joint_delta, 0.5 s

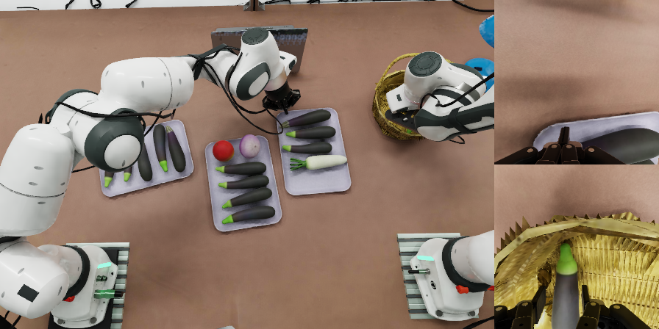R joints 7 13 1 -142 -48 146 -92, 451 -525 54, 4 -39 -92, 61 74 -29, 45. L joints -30 60 -24 -71 3 136 -50, 504 -96 35, -8 -32 -94, 9 -95 31, 0. Camera -28 45 1025, 32 0 -95, -2 -100 0

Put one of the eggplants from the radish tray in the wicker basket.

R496539480514456533535497 L493527503526504513505501
